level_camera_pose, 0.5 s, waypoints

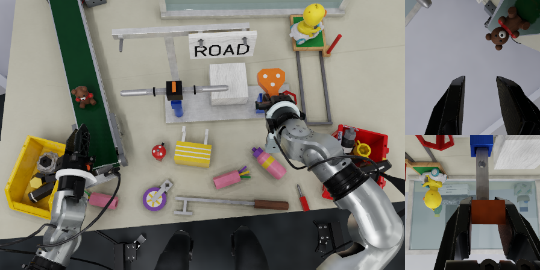R 152 671 285, -4 69 72, -100 -1 -5, 22. L -256 661 202, -4 16 99, -70 70 -14, 28. Camera 821, 0 96 28, 100 0 0
R538668321496569572400499495022 L436665301496516599430570486028

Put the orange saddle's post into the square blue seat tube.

R538669321496569572400499495011
